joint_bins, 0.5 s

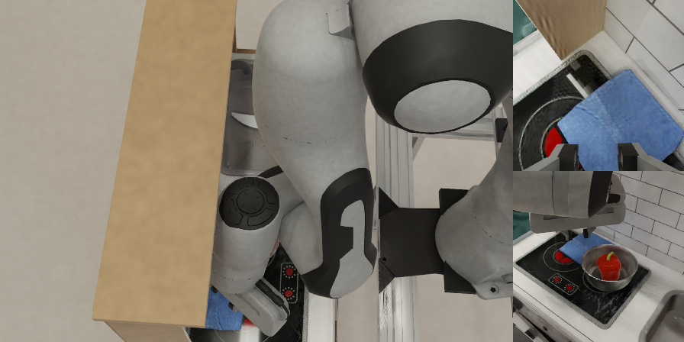R joints 0 29 6 -152 -29 191 27, 397 112 61, 13 15 -98, 78 -63 1, 28. Camera 333 351 1033, 3 -42 -91, -100 -7 0

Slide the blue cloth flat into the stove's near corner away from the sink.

128 128 128 128 128 128 128 91
